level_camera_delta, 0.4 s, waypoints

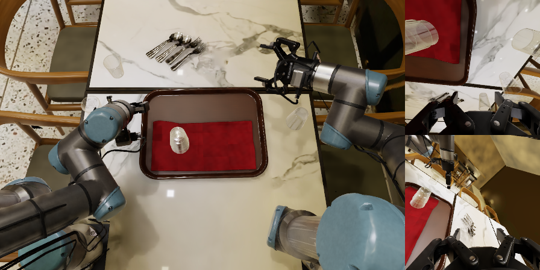R 161 699 483, -77 39 51, 10 -71 70, 88. L -244 839 409, -8 83 56, -99 1 -16, 87. Camera 978, 0 94 35, 100 0 0

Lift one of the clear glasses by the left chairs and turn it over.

R500500500500500500499 L364526519501462502501
